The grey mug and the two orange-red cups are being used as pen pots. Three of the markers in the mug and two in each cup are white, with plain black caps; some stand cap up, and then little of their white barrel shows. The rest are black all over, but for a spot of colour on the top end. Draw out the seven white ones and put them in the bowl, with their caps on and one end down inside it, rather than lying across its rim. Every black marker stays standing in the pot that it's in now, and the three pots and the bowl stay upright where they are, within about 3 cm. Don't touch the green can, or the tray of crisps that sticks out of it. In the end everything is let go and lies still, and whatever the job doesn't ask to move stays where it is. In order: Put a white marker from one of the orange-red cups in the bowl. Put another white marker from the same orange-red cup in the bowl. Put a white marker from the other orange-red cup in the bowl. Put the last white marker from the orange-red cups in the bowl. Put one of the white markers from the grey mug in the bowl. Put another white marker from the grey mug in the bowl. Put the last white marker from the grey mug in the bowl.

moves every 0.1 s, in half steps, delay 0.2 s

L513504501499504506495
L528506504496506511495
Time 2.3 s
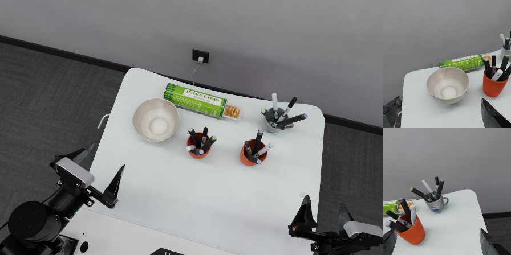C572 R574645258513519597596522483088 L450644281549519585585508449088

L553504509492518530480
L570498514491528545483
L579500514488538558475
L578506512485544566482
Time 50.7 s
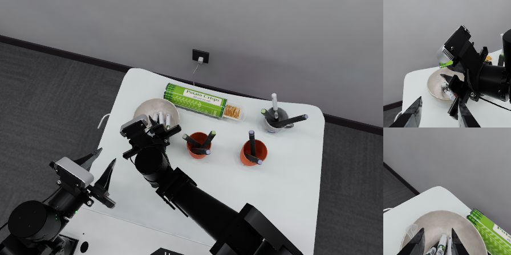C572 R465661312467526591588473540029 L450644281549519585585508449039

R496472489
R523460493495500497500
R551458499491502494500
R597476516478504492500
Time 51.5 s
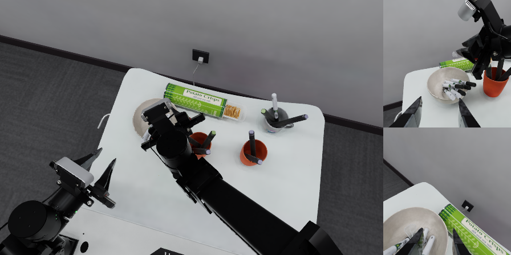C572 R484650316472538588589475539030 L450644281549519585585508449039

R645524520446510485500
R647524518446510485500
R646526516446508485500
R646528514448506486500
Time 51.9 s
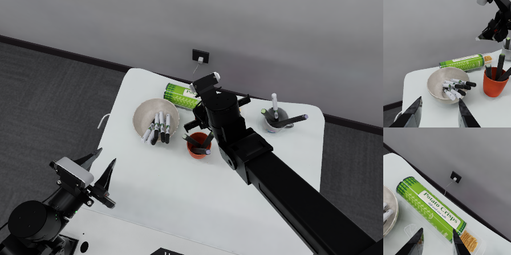C572 R513650324483563576591480537030 L450644281549519585585508449039

R645534510448504488500
R637530508457502491500
R626524506464500493500
R586520500474498495500
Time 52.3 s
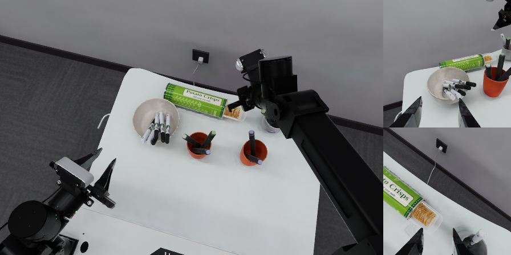C572 R542652331493582557592483535030 L450644281549519585585508449039

R554516495483496497500
R518514490490494500500
R504512491494496501500
R498512490494496501500
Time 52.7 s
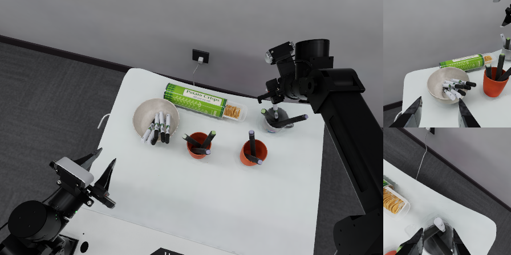C572 R558653333497588547592484535030 L450644281549519585585508449039

R498510490494496501500
R498510490495496503500
R498510490495498503500
R498510492
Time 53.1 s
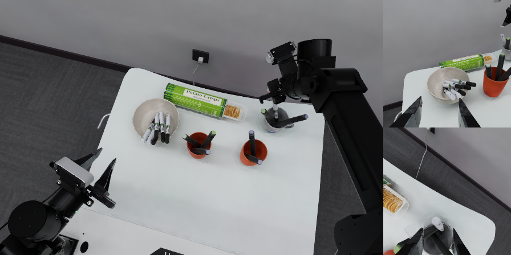C572 R559653333497588547592485536030 L450644281549519585585508449039

R501508494
R501504496
hold
hold
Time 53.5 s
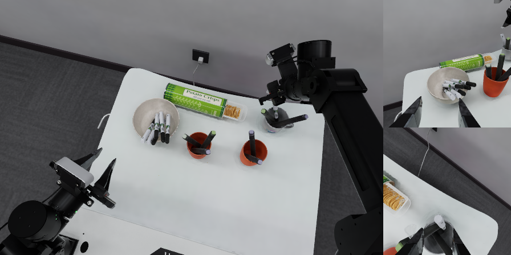C572 R559654332496589545592486536030 L450644281549519585585508449039

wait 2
R498514498500498498500
R498526498
R500544500503498493500
R501556506505496493500
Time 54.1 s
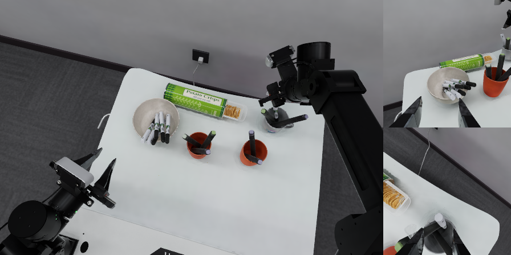C572 R559656331495590544592487537030 L450644281549519585585508449039

R504552509505498493500
R507540513505500497500
R508532510
R508528509
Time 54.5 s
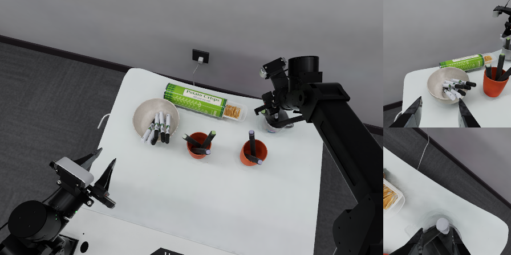C572 R559667331497590544591484539030 L450644281549519585585508449039

R506514507502500500477
R504500507502500500477
R501492506504500499489
R499492504502500500494
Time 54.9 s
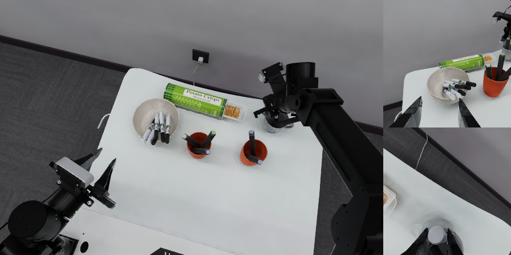C572 R560672331497590544591484538016 L450644281549519585585508449039

R499492504502500500494
R499492504502500500495
R494478509
R489464515
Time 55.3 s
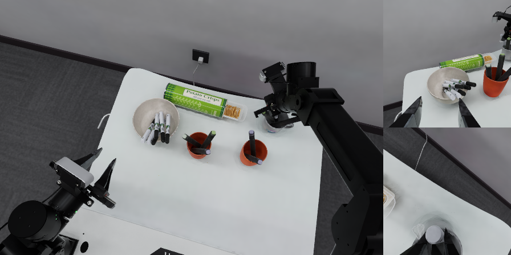C572 R560672331497590544591484538013 L450644281549519585585508449039

R480440521
R472426524
R472410524504502501490
R476408519509502502490
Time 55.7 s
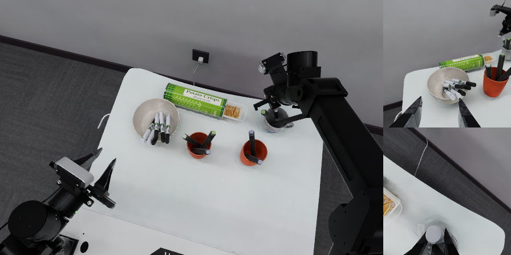C572 R557663335497589546590483539013 L450644281549519585585508449039

R481392516528500508490
R483374516548500512490
R464368514563500517490
R445374512570498520490
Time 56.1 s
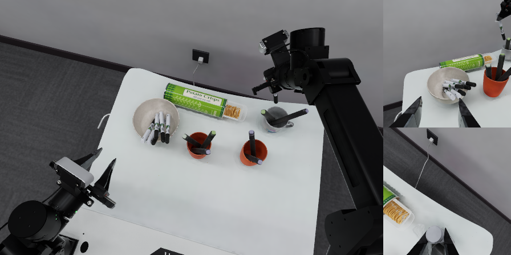C572 R553645338494583555591481538013 L450644281549519585585508449039

R413414496568496520490
R396440483567498518490
R382454476567500518490
R380456472567500518490
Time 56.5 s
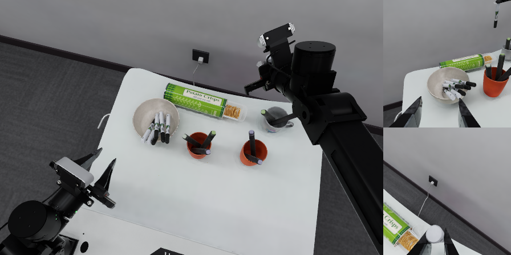C572 R541629336485556582592478532013 L450644281549519585585508449039

R377464471561500518490
R375470467552502515490
R374486465537502511490
R376500463526502507490
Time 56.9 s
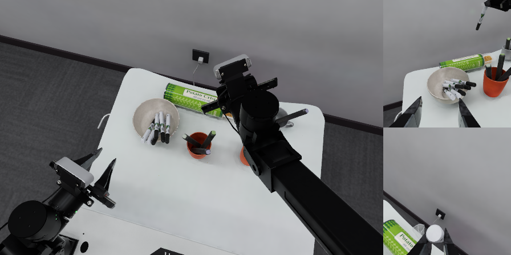C572 R516627329478523595593474527013 L450644281549519585585508449039

R378512465511502502490
R376518467500500498490
R377528469491500496490
R381544470482502494490
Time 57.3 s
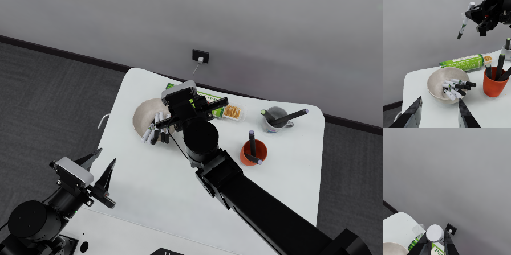C572 R490630321476512596592473527013 L450644281549519585585508449039

R396558473480502494490
R409564476481502496490
R444554487487504499490
R472538492494506501490
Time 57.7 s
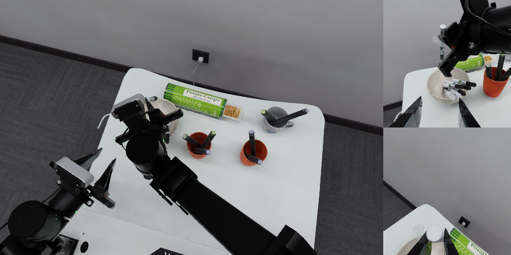C572 R466640315474523594590471532013 L450644281549519585585508449039

R494512501500506502490
R501494504503506503490
R501488504503504505490
R500490502503504503490
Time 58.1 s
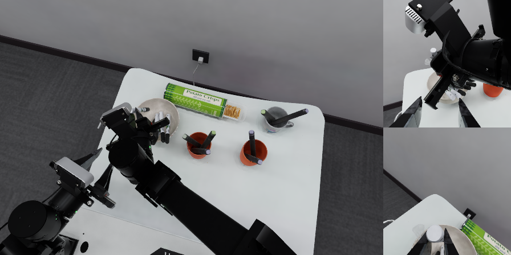C572 R460648314476528593590470533013 L450644281549519585585508449039

R500492502
R500492502
R500492502
R498494500
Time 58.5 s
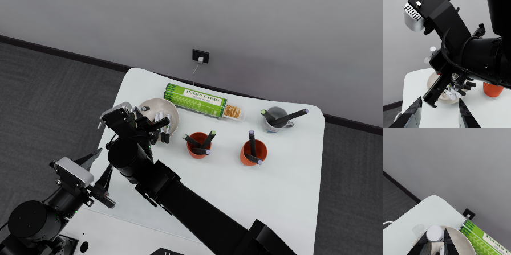C572 R461647314477528593590470532013 L450644281549519585585508449039

R498496500
hold
hold
hold
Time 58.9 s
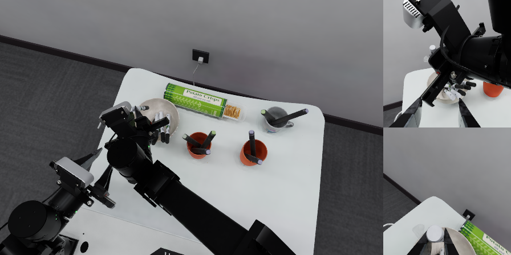C572 R460647314477527593591471531013 L450644281549519585585508449039

R500516500
R500532500
R502556500
R504572499
R502564500
R502546502
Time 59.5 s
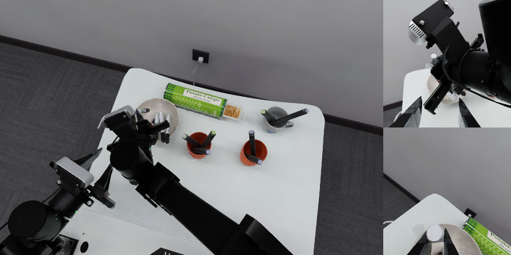C572 R460652314477526594591471531013 L450644281549519585585508449039

R503518503500500502518
R502504502500500502518
R502500502500498502513
R502500500
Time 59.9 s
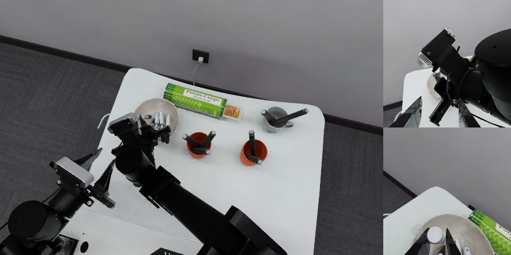C572 R460661314477527594591471530022 L450644281549519585585508449039

R501488496
R496474493
R501470506
R504476520
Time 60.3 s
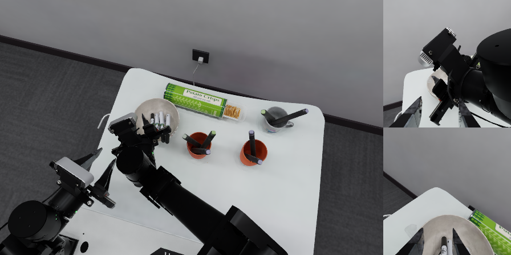C572 R460660314477526594591472531029 L450644281549519585585508449039

R520488557498500498506
R533494587497500497506
R537492580497498495506
R530488555496496493500
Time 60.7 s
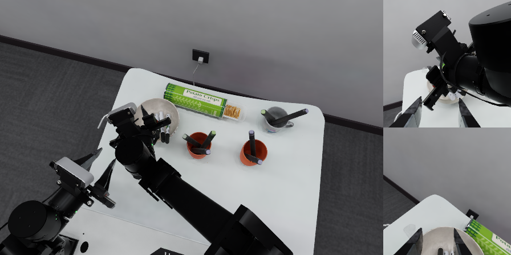C572 R461654320476525594592474530033 L450644281549519585585508449039

R506464499487490495500
R497450458476488495500
R490446435460484494500
R487454427448480495500
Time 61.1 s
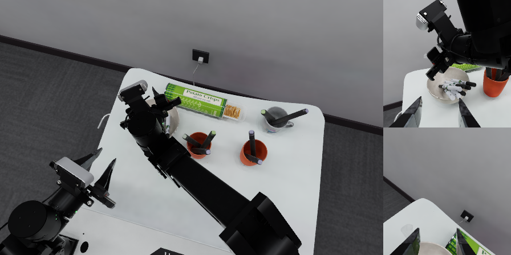C572 R467650328476530592591473532038 L450644281549519585585508449039

R492472422439480490500
R495476419440482488500
R500482431459488490500
R503486444476494493500
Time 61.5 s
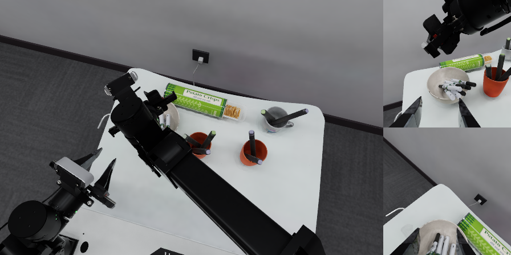C572 R464639317468556577586482548038 L450644281549519585585508449039

R504494471489498496500
R503494485
R505496493
R503496495
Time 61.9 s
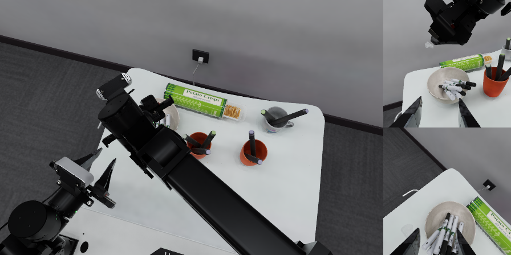C572 R463637310468567567584486553038 L450644281549519585585508449039

R503496495
R503498495
R503496495
R502496498
hold
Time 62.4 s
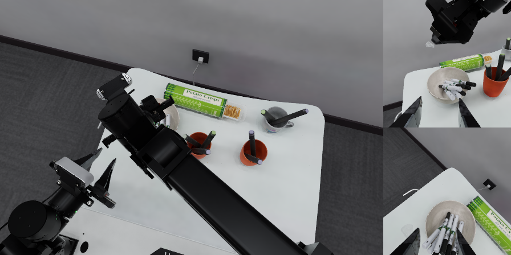C572 R464636309468567567584487553038 L450644281549519585585508449039

hold
hold
hold
hold
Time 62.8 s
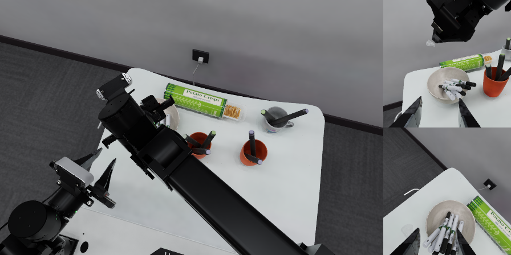C572 R464636309468567567584487553038 L450644281549519585585508449039

hold
hold
hold
hold
